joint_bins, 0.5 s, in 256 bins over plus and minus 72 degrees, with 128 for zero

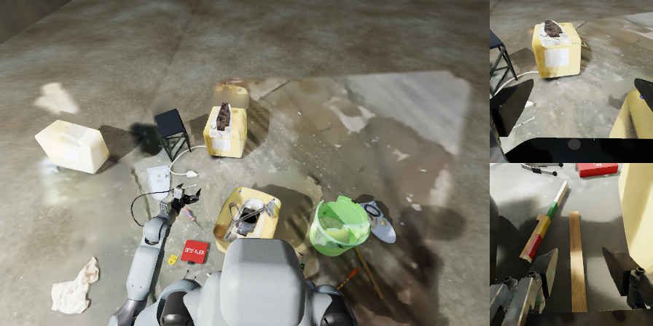R joints -95 57 9 103 -12 3 -39, 168 -25 124, 20 77 -61, 97 -25 0, 51. L joints 79 -46 -52 -120 -47 36 10, 536 325 517, 92 -26 -30, -27 -96 1, 101. Camera -57 26 1475, 62 3 -79, 4 -100 -1

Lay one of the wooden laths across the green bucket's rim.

132 131 126 119 126 133 129 126 128 128 128 128 128 128 128 255
